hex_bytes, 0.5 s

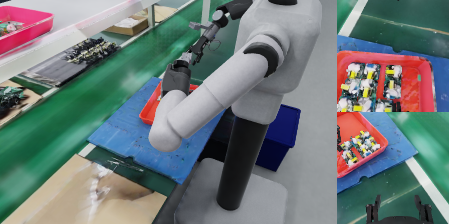R 112 618 1173, -59 72 -37, -54 -1 84, 69. L 72 688 911, 10 86 49, 98 0 -19, 0. Camera 715, 0 64 77, 100 0 0

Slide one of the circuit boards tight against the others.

8008008008008008000018B394886080D7FC80CFFF
